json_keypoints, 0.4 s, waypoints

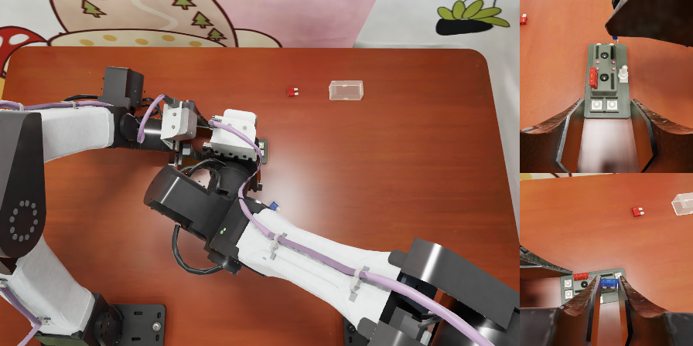R 302 15 83, 91 -20 -35, -18 -98 7, 18. L 313 70 18, -2 -97 -24, -100 1 2, 48. Camera 103 -9 675, 24 0 -97, 1 -100 0
{"right": {"points": [192.0, 38.7, 126.0, 305.1, 33.8, 82.0, 298.3, -3.4, 84.8]}, "left": {"points": [315.7, 186.5, 47.2, 279.5, 70.5, 18.9, 347.3, 69.6, 17.4]}}

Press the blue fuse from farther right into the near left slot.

{"right": {"points": [183.8, 49.7, 123.0, 302.4, 49.9, 101.3, 300.2, 27.1, 101.5]}, "left": {"points": [316.5, 186.3, 48.0, 284.5, 70.8, 18.8, 342.0, 69.4, 17.7]}}
